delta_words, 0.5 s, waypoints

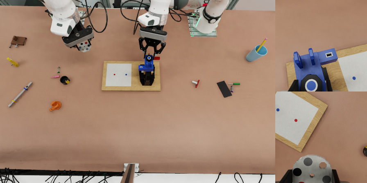R -274 646 467, -1 100 0, -87 -1 -50, 61. L 65 701 438, -13 86 -49, -97 0 26, 45. Camera 936, 0 95 32, 100 0 0

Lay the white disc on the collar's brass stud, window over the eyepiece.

R right 0 close 40 L right 17 up 33 away 19 tipaway 0 open 5
